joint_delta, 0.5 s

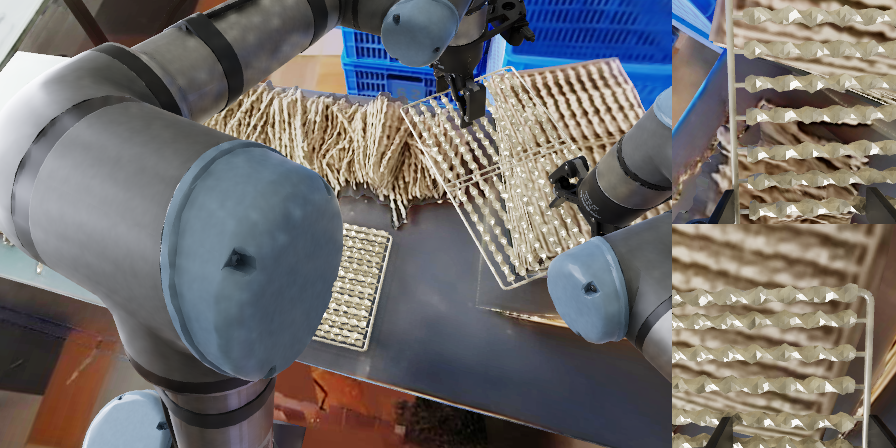R joints -58 -79 -128 -59 89 89, 404 -214 149, 8 3 -100, -84 -54 -8, 88. L joints -105 -117 -82 -70 85 42, 612 -21 152, 0 -10 -100, -84 -54 5, 88. Camera 73 0 757, 41 20 -89, 22 -97 -11

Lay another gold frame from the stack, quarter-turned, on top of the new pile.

R531503500502500491499 L521546432519497485500
